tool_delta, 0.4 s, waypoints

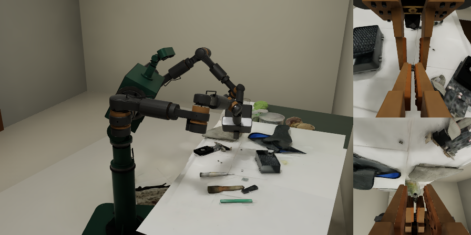R 310 700 1686, 15 69 71, -98 1 20, 15. L 315 691 1709, -16 58 -80, -98 1 20, 3. Base. Head -14 62. Camera 820, 0 34 94, 100 0 0

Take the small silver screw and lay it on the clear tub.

R502501499500500500499 L501501494500500500497 B500500500 E501499
